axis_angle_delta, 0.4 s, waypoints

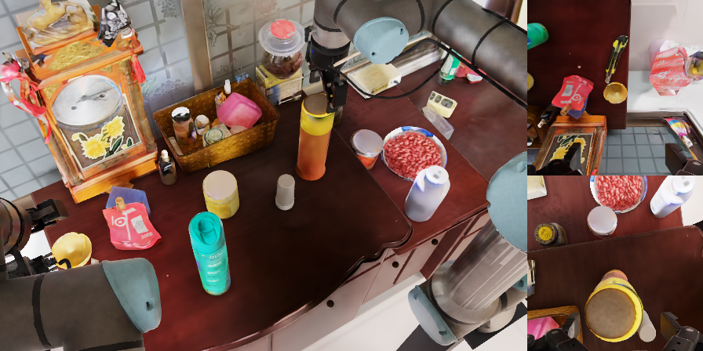R 486 -225 280, 0 0 -100, -99 16 0, 87. L 381 402 427, 47 0 -88, 1 100 0, 88. Camera -98 252 1118, 47 -27 -84, -49 -87 0

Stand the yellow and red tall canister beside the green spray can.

right position: 0.6 0.1 -2.6; rotation: 0.18 0.26 -0.95 0.3
left position: 0.0 0.0 0.0; gripper: 8.7
